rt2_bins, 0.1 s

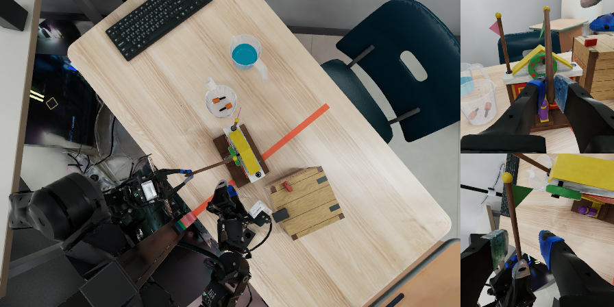R 230 11 238, 48 74 -48, 14 -60 -79, 28. L 174 88 190, 95 -31 9, -31 -95 -7, 7. Camera 251 21 1074, 4 5 -100, 78 -62 0

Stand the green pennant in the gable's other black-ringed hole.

0 128 128 128 128 128 128 177 131 127 128 127 126 124 255
